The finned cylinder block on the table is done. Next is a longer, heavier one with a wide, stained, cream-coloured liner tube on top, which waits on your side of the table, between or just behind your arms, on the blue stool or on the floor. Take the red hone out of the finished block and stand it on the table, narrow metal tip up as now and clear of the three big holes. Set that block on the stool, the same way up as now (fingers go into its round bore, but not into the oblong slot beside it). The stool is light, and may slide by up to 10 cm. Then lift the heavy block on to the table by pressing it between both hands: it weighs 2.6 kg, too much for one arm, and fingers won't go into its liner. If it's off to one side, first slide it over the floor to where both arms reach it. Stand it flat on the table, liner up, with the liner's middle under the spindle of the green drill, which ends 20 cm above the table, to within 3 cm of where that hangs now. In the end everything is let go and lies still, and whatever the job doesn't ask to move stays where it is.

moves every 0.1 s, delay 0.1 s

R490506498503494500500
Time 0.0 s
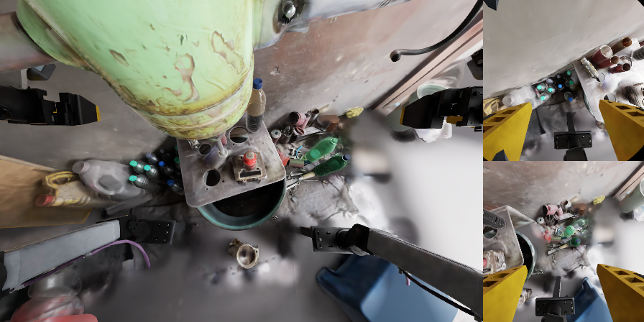C568 R600567303504586551600499495093 L397568309503587549600498496093

R480512495507489500500
R469516492510485500500
R460510494514483500500
R463503499516484500500
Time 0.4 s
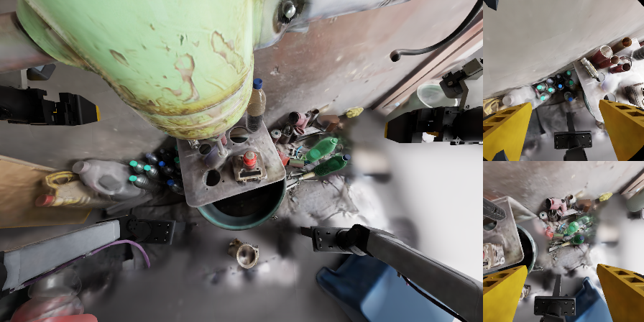C568 R592576298497585552600500506093 L397568309503587549600498496093

R464504501515486501500
R464507501514487502500
R460510500513486502500
R471502502512491502500
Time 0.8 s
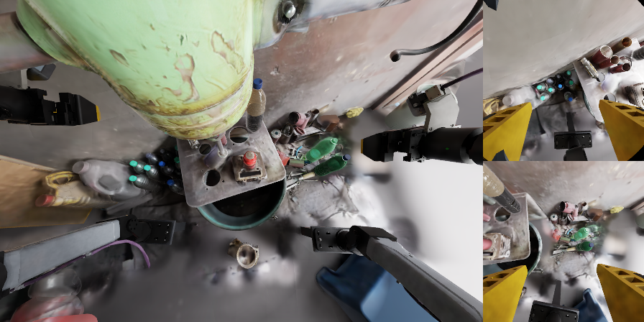C568 R582582296489581557598499520093 L397568309503587549600498496093

R472501503512493503500
R470503503512493504500
R463510499512491504500
R475503501510495503500
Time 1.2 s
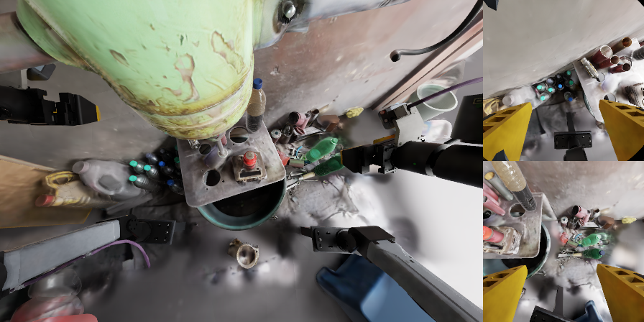C568 R571588294479578559594500533093 L397568309503587549600498496093

R475500503512496504500
R472500504513496504500
R463507500512493505500
R475500502510496504500
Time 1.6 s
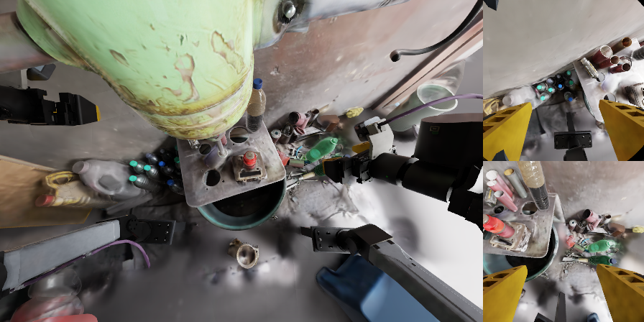C568 R561593291471574561590500543093 L397568309503587549600498496093

R475498505511497505500
R470499506512497506500
R461504501513493507500
R473498504511497506500
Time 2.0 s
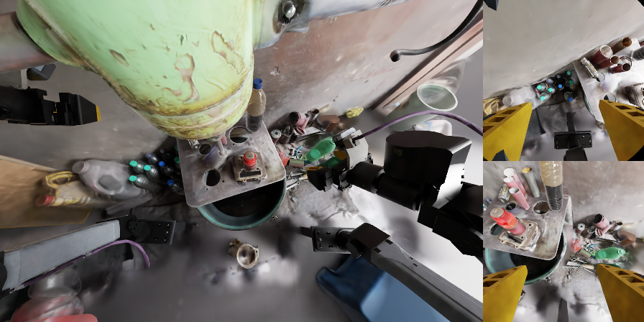C568 R551599289464571560586499552093 L397568309503587549600498496093

R473494506512498508500
R468493507513497509500
R459500503512493509500
R470497505510496508500
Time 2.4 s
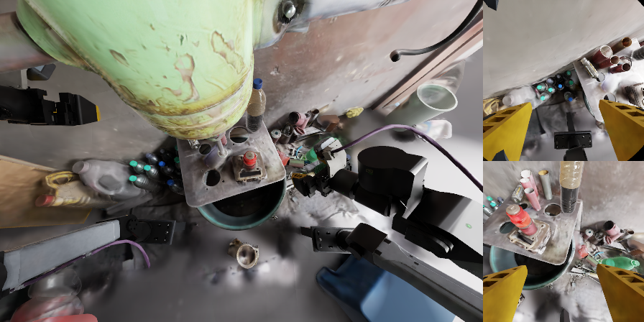C568 R542602287456566561581499559093 L397568309503587549600498496093

R469495508510496509500
R464495507510495509500
R456499504510493510500
R466495504509495509500
